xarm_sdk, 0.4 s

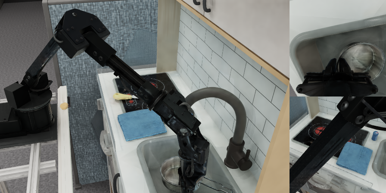R 319 -283 62, 2 -4 -100, 17 99 -3, 6. Camera 146 -660 553, 18 82 -54, 98 -22 0
arm.set_servo_cartesian([319.2, -282.7, 61.6, -178.1, 1.2, 170.4])
arm.set_gripper_position(97)

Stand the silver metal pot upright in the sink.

arm.set_servo_cartesian([313.9, -280.5, 23.7, -179.7, 0.8, 171.4])
arm.set_gripper_position(0)
